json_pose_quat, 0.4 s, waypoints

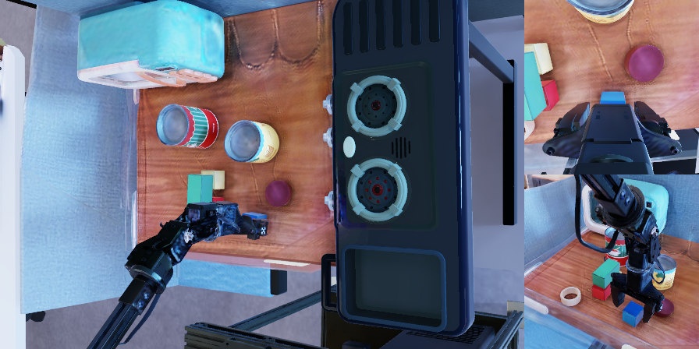R 274 -9 36, 1 0 -100, -8 -100 0, 51. Camera 364 -489 755, -2 53 -85, 3 -85 -53
{"arm": {"position": [0.274, -0.009, 0.036], "rotation": [0.001, 0.999, -0.042, 0.004], "gripper": 0.051}}

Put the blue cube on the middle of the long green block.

{"arm": {"position": [0.274, -0.012, 0.021], "rotation": [-0.003, 0.999, -0.050, 0.001], "gripper": 0.052}}
